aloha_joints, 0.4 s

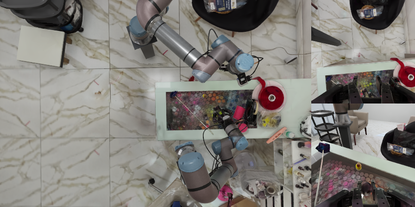R joints 89 -89 148 -140 -43 79, 283 -153 72, -10 72 -69, 99 12 -1, 24. L joints 27 -81 72 -80 -90 52, 366 44 402, 0 0 -100, 91 -42 0, 43. Camera 0 10 1981, -4 0 -100, 94 -35 -4
[0.465, -1.421, 1.249, -1.398, -1.562, 0.908, 0.50, 1.553, -1.562, 2.588, -2.445, -0.757, 1.384, 0.27]

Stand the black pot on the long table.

[0.465, -1.421, 1.249, -1.398, -1.562, 0.908, 0.50, 1.588, -1.520, 2.592, -2.470, -0.740, 1.350, 0.00]
